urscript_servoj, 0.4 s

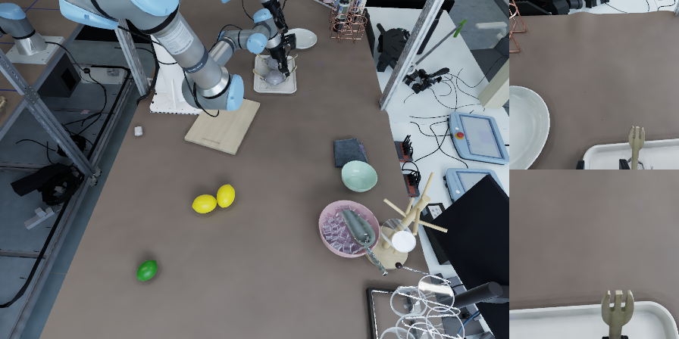R joints 22 -27 65 -81 79 76, 513 112 71, 44 -3 -90, -4 -100 2, 14. L joints -35 -99 -119 -107 -84 -64, 494 310 188, 55 -2 -84, -4 -100 0, 32. Camera 413 -1129 1003, -3 57 -82, 100 6 1
servoj([0.3814, -0.4657, 1.1278, -1.4130, 1.3770, 1.3233]) # right
rq_move(215) # right
servoj([-0.6030, -1.7230, -2.0843, -1.8732, -1.4611, -1.1203]) # left
rq_move(162) # left

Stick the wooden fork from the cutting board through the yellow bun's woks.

servoj([0.3778, -0.4688, 1.1255, -1.4116, 1.3766, 1.3256]) # right
rq_move(254) # right
rq_move(163) # left
